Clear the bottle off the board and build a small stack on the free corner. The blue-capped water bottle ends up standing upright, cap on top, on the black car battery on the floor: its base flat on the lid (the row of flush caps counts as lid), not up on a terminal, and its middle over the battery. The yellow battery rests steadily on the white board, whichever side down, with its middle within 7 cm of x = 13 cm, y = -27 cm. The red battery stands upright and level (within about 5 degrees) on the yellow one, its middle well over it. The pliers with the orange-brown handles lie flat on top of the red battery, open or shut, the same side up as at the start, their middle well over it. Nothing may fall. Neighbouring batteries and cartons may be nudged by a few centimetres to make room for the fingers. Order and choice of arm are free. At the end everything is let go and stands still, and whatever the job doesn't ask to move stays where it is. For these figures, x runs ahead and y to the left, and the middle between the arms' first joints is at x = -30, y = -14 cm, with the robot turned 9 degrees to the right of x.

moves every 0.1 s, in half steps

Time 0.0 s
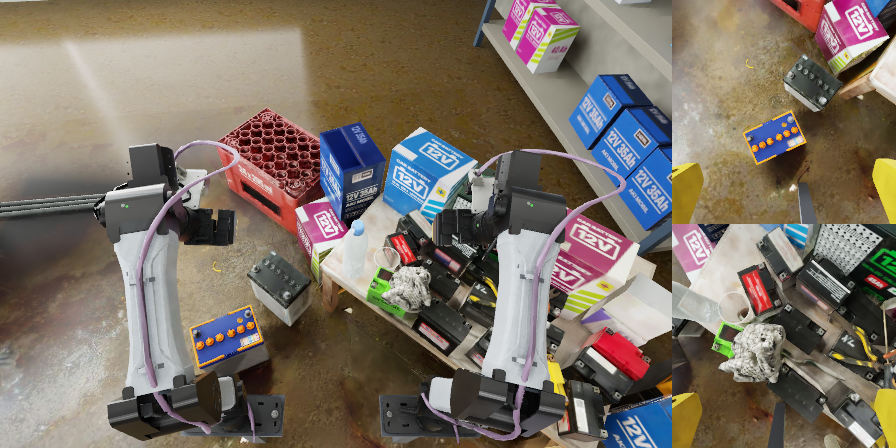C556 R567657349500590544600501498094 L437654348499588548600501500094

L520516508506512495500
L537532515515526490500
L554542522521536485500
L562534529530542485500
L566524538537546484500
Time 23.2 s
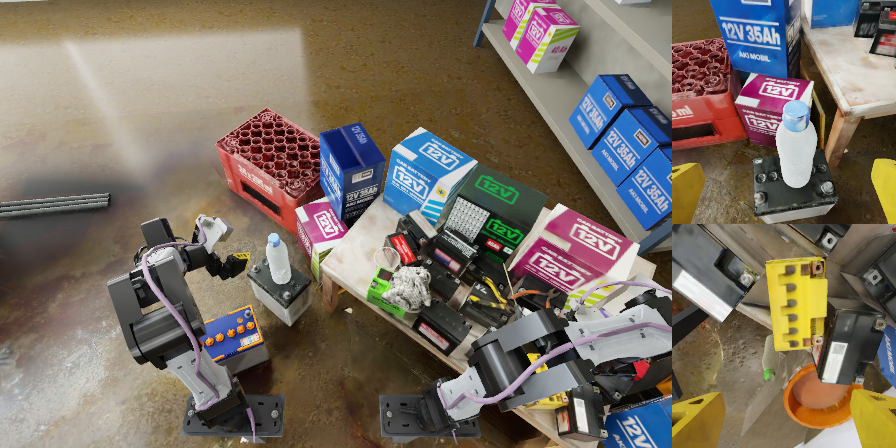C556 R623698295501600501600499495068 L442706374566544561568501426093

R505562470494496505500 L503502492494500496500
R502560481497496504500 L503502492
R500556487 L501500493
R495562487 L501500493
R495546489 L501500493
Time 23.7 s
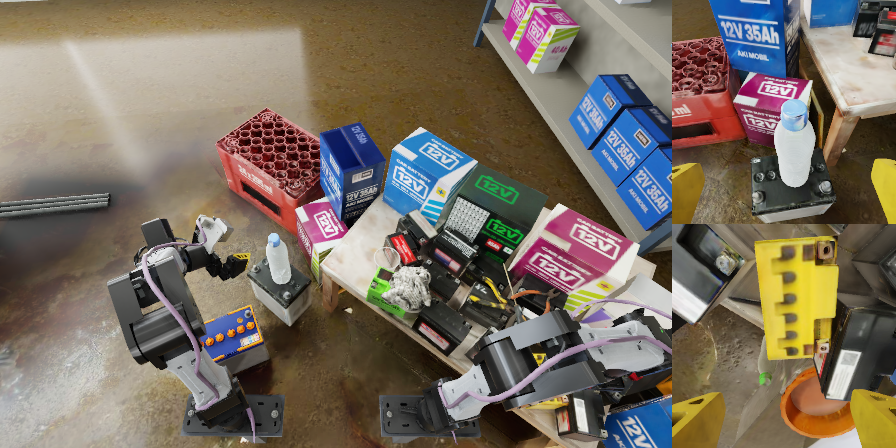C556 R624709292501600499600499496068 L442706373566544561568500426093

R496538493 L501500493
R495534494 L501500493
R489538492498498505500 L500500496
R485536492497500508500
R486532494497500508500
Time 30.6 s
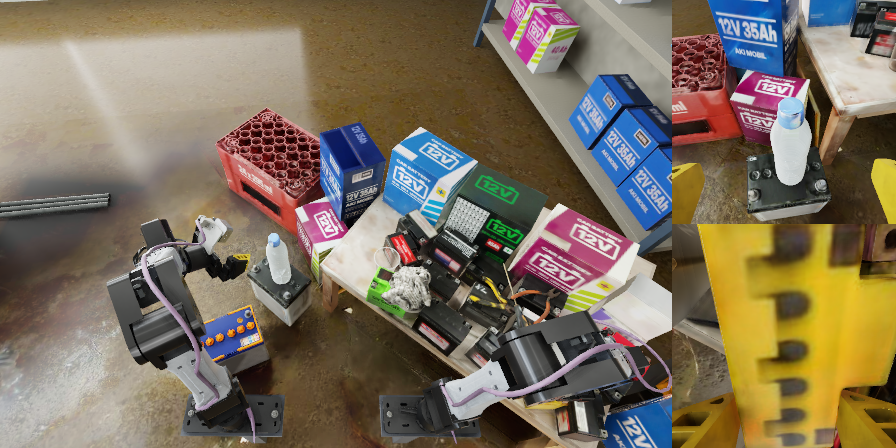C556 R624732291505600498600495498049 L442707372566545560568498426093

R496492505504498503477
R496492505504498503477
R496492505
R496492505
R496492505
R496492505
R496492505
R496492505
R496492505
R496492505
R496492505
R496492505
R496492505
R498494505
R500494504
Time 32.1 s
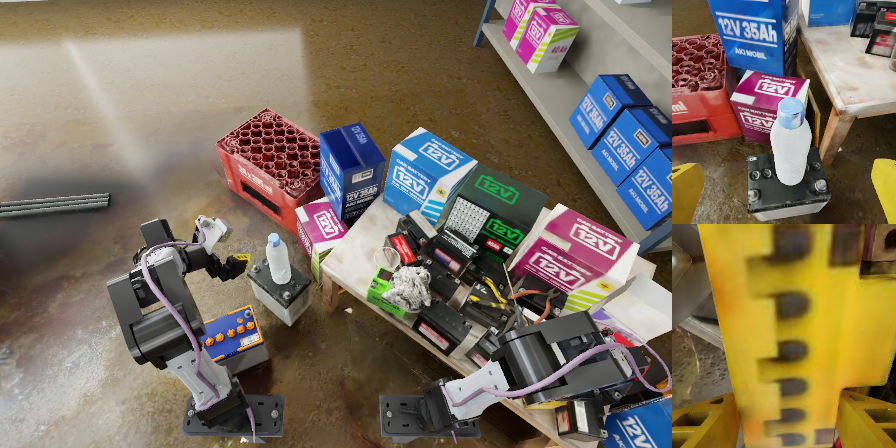C556 R624732291503600498600497500049 L442707372566545560568498426093

R500494504
R502494504
R502494504
R502494504
R500494504
R514476511505500493490
R531458516509498487490
R528414515509498487490
R525372514509500487490
R520334512510500484490
R517360512509500482490
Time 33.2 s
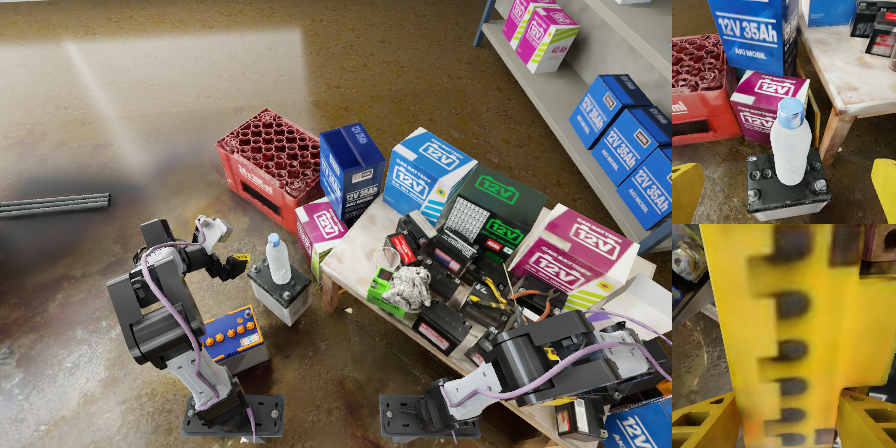C556 R624719292501600499600499502049 L442707372566545560568498426093

R514354511508502480490
R508354516508502480490
R506334521508504480490
R485332550510508475490
R470340578512514471490
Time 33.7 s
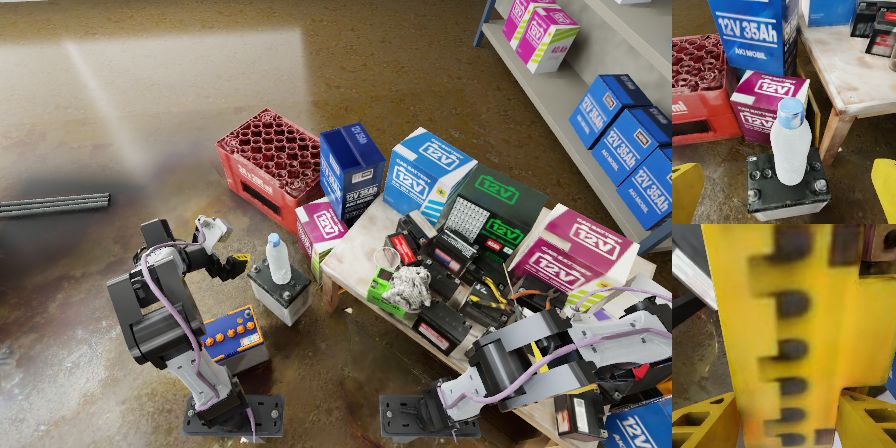C556 R621696295502600500600498503049 L442707372566545560568498426093

R462380593516518469490
R465414590518524473490
R474438581519530472490
R500450558517530471490
R510450564520528465490
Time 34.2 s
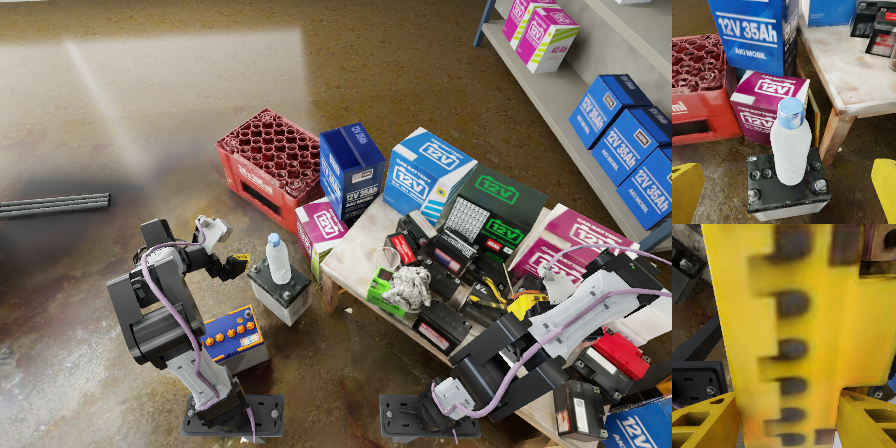C556 R607687310500600502600500499049 L442707372566545560568498426093

R511450575524528463490
R506450587526528462490
R511450580527524464490
R510450582530526467490
R510448585530528467490
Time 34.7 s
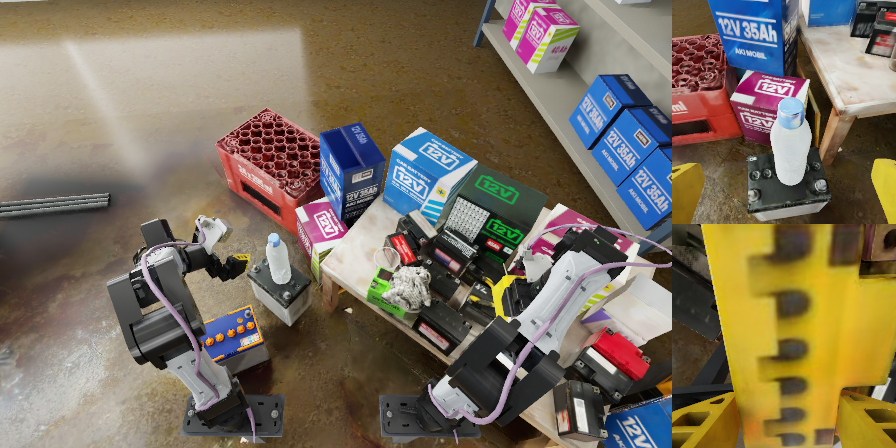C556 R599686320502600502600498492049 L442707372566545560568498426093

R505446594532528466490
R513444588535524467490
R511442593537524468490
R511438602538528469490
R508436613540528468490
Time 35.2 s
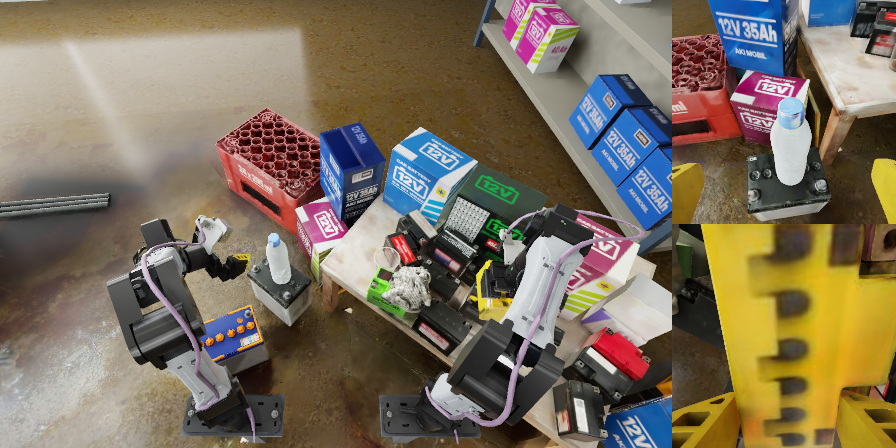C556 R589685329503600503599497486049 L442707372566545560568498426093

R515440605539524471490
R512446608541526475490
R507450611540528477490
R498448620542528476490
R507446611542524476490
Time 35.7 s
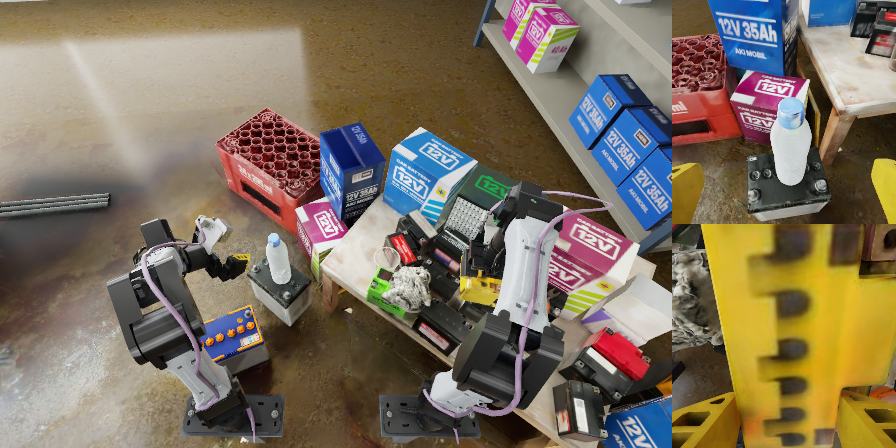C556 R580684339502600504598499480049 L442707372566545560568498426093

R500444614545524477490
R495442617545526479490
R487442624546528481490
R495444615546524481490
R488446614547524483490
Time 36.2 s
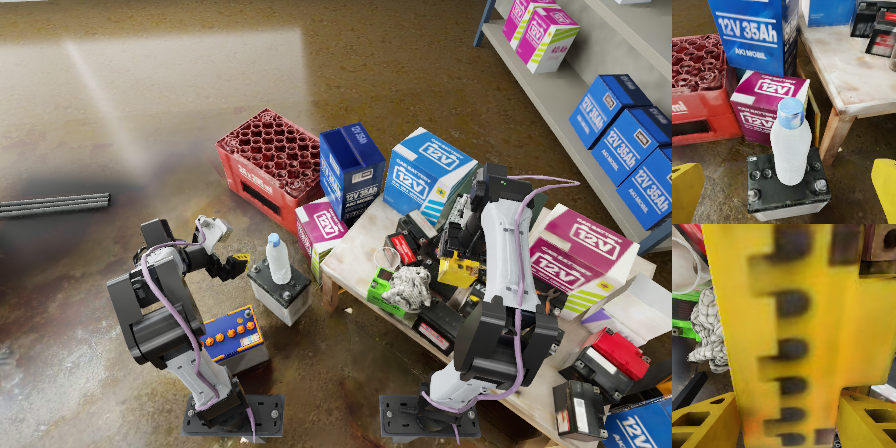C556 R570683349500600506597501474049 L442707372566545560568498426093

R482446615546526485490
R472444622546526485490
R482444615548524484490
R477442613549524486490
R472442608548526489490
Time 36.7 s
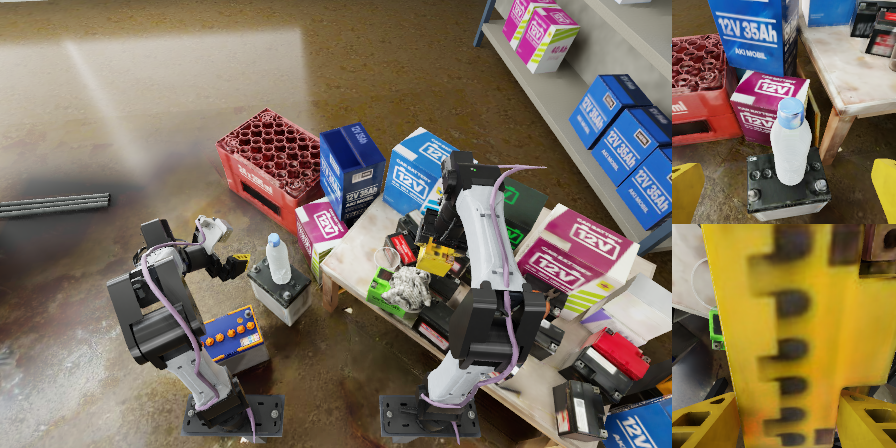C556 R558683357499600507595503468049 L442707373566545560568498426093

R461442614547526492490
R472444608549524491490
R465444608550522492490
R458442607549524495490
R449440611549526495490
